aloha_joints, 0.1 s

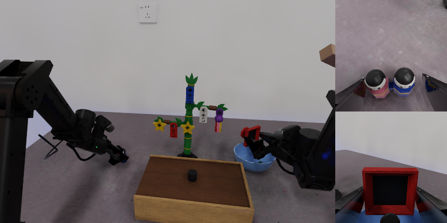R joints -1 127 57 73 -42 0, 519 -199 111, 76 65 0, 65 -76 1, 62. L joints 5 115 62 5 33 33, 476 256 29, 60 -48 -64, -64 -77 -2, 68. Camera -195 -17 478, 92 14 -38, 15 -99 0
[0.092, 2.010, 1.086, 0.093, 0.575, 0.582, 0.77, -0.020, 2.219, 0.993, 1.267, -0.736, 0.005, 0.70]

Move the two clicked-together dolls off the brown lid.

[0.105, 1.953, 1.090, 0.026, 0.584, 0.593, 0.78, -0.020, 2.219, 0.993, 1.267, -0.736, 0.005, 0.58]
